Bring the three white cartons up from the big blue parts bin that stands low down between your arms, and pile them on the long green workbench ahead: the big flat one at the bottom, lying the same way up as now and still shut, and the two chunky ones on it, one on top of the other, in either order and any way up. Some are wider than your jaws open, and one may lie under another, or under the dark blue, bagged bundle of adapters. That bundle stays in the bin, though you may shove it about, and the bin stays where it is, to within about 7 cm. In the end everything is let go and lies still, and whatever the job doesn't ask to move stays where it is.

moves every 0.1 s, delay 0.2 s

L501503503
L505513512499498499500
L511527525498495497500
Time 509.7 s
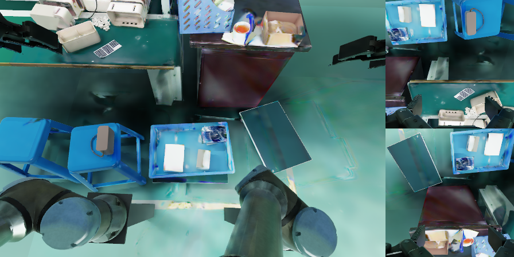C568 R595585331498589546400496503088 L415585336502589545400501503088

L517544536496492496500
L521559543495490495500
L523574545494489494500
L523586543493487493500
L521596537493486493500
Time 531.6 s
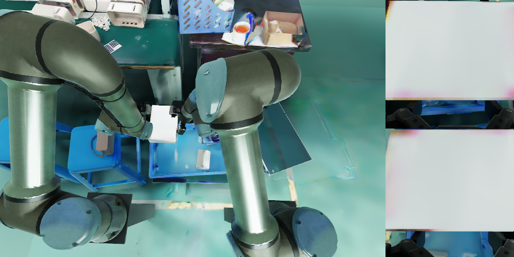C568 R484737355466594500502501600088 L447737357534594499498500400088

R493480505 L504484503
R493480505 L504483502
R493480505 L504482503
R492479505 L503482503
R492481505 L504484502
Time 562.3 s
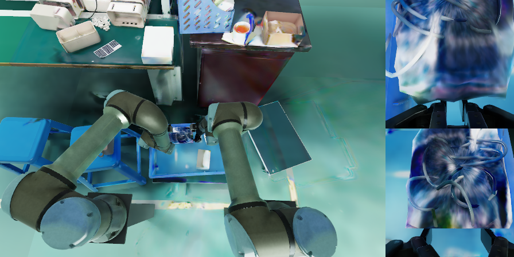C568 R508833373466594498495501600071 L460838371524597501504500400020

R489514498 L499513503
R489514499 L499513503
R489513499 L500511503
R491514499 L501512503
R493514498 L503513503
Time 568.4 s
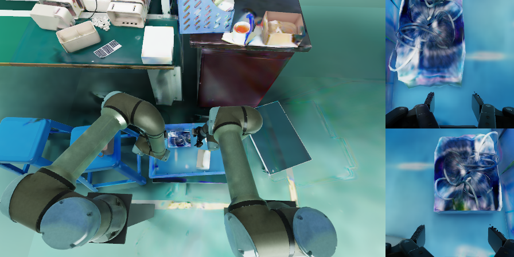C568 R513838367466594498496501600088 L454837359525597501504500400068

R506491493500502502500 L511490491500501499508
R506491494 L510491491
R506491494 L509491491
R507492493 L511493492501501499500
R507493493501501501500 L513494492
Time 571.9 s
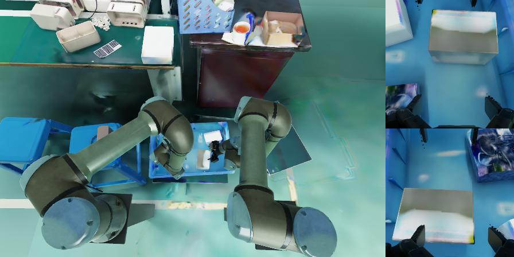C568 R537830338456590503507500600088 L498830338532595498493500400088

R507501489 L512502493500501499500
R506501490500501501500 L511501494
R505501491 L510501495500501499500
R505501492 L509501495
R504501494500500501500 L507501497
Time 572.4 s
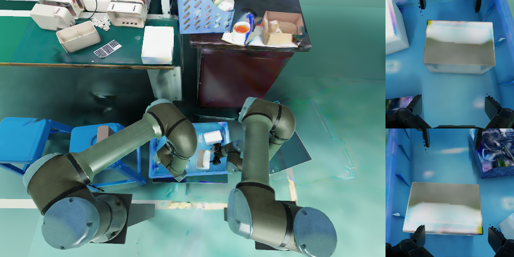C568 R540830334455589505509500600088 L503830335533594497492500400088

R504501494 L505501495
R503500494 L505501496
R503500493499501501500 L506501496499501500500
R503500494 L506501497
R503501495 L505501497
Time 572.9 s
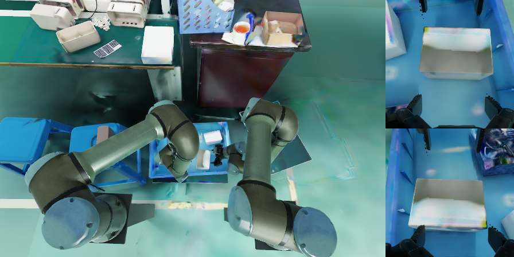C568 R542830332454589505509500600088 L506830334533594497491500400088

R502501495 L505500498
R502501495 L504500498
R502501495 L504500498
R502501496 L504500498
R501501496 L504500499501501499500
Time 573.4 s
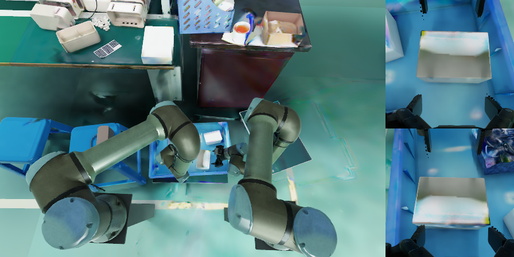C568 R543830331454589505510500600088 L508830333533594496490499400088

R501500496 L503500499
R501500496 L503501499
R501501497 L501502497
R501501497 L501501498
R501501497500501500500 L501501498
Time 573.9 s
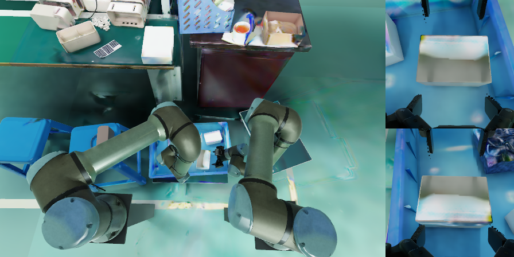C568 R544830330454589505510500600088 L510830333534594497490500401088

R502500497 L502501498
R501501497 L502501498
R501500497 L502501498
R501501497 L501501498
R502500497 L502501498
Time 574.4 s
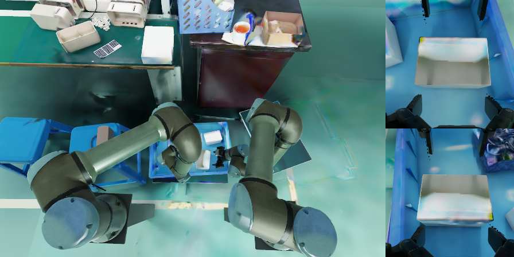C568 R545830329454589505511500599088 L511830332534594497490500401088

R501501498
R500501498
hold
hold
hold
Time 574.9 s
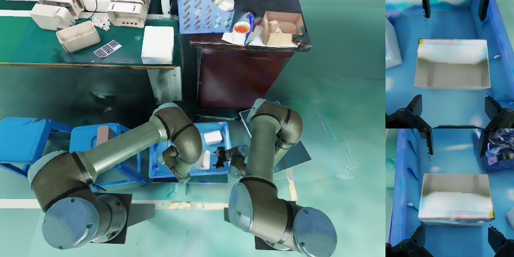C568 R545830328454588505511500599088 L512830332534594497490500401088

R499506500500500500473 L500506500500501500472
R497512501500500501473 L502511501500501500472
R496516502500500501474 L503516502500501500473
R496513501500500500491 L502513501499500500487
R498513500 L500513500
R499514499 L500514500
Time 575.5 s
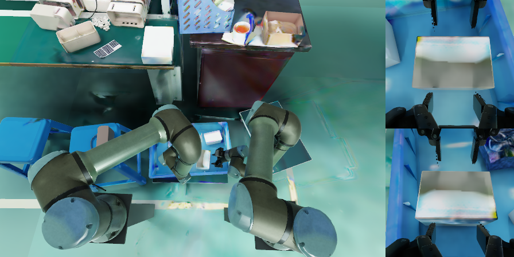C568 R544835329453588505511500599061 L512835333534594496489500401060

R500517500 L499517500
R499517500 L500517500
R499517500 L500516500
R499515499 L500514500
R497513499 L502513500
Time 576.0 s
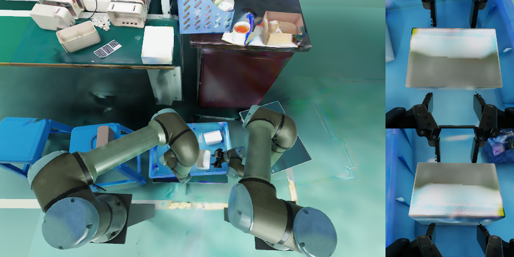C568 R544842329454589505511500599061 L513841332534594496489500401060

R495511500 L503511499
R494507500 L506507499
R494503500 L506503499
R494500499 L507500500
R495500499500500501500 L507498501
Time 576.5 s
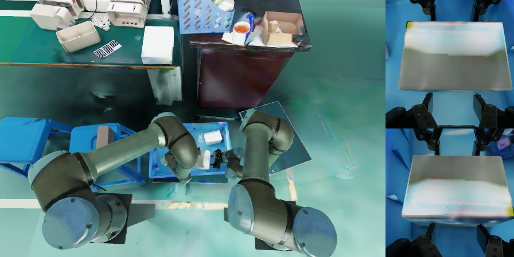C568 R542846329454589505511500599061 L514845332534594496489500401060

R496499499 L506497501501500499500
R496499498 L508495502
R496495498 L508491502
R496492498 L508488502
R496486499 L508483504
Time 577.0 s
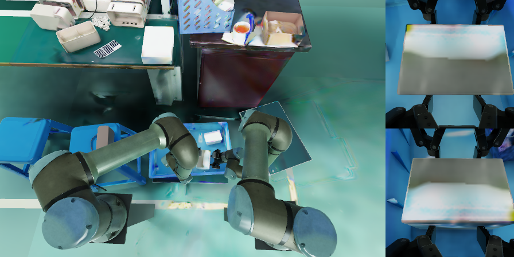C568 R541846329454588505511500599061 L515845332534594496489500401060

R496484501 L507480505
R495485501 L507481505
R494486502 L506481506
R494485502 L505481507
R493482503 L505478507
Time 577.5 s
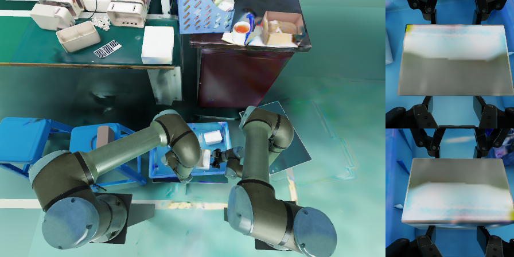C568 R541840329454589505511500599061 L514840332533594496489500401060

R493483503 L505479506
R493484503 L504480507
R492484504 L504480507
R492483504 L503479508
R492483504 L503480507
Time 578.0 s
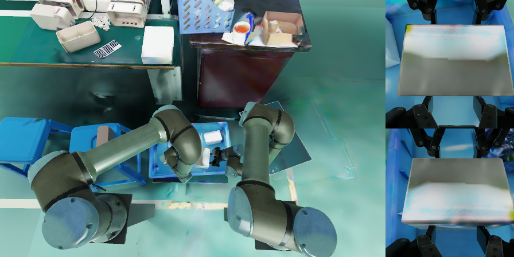C568 R539834331454589505511500599061 L513833334533594496489500401060

R492483504 L504480508
R492484504 L503481507
R491483505 L502480508
R492484505 L502481507
R493489503 L504486506
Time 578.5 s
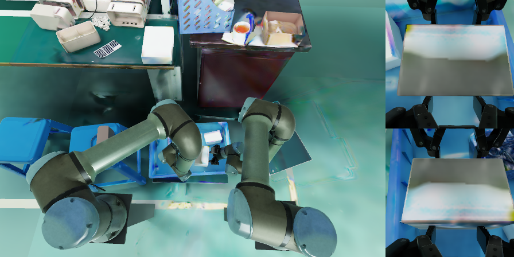C568 R537827332454589505511500599061 L511826336533594496489500401060

R495495501 L506491504
R496498500 L507494503
R497498500 L508495503
R497498500 L508495503
R497498500 L508495503
R497498500 L507495503
R497498500 L507495503
R497498500 L507495503
R497498500 L508495503
R497498500 L508495503
R497498500 L507495503
R497498500 L507495503
R496492500 L507489503
R495487501 L507483504
R494482502 L506478505
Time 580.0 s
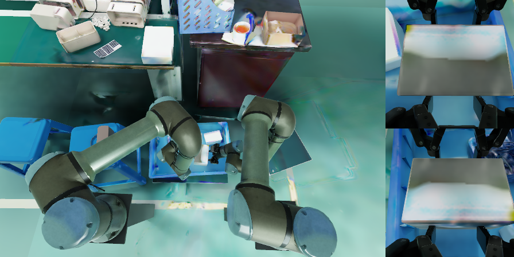C568 R536824333454589505511500599061 L510824336533594496489500401060

R494482502 L506478505
R494482502 L506479505
R493482503 L506480505
R492482504 L505480506
R492482504 L504479507
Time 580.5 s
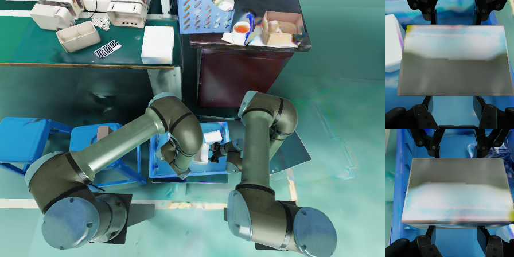C568 R535817334454589505511500599061 L509817337533594496489500401060

R491482504 L503478507
R491483504 L503479507
R491483504 L503480506
R491483505 L503480507
R490483505 L502480507
